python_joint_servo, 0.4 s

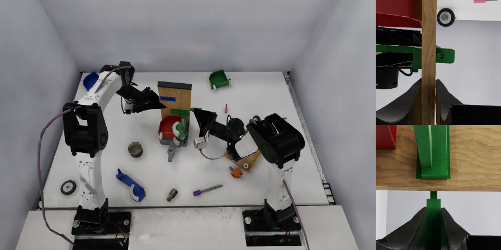R joints 24 119 38 83 -38 -90, 403 -42 127, 47 88 3, -3 -2 100, 11. L joints -9 128 113 -72 45 -96, 418 94 152, -8 -70 -71, 100 -7 -3, 11. Camera -109 9 852, 53 -2 -85, -2 -100 1
right.servo_j([0.420, 2.074, 0.663, 1.445, -0.665, -1.565])
right.gripper.move(0.011)
left.servo_j([-0.164, 2.241, 1.970, -1.262, 0.782, -1.681])
left.gripper.move(0.011)

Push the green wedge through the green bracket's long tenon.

right.servo_j([0.437, 2.077, 0.701, 1.401, -0.748, -1.576])
right.gripper.move(0.000)
left.servo_j([-0.184, 2.244, 1.968, -1.255, 0.824, -1.675])
left.gripper.move(0.000)
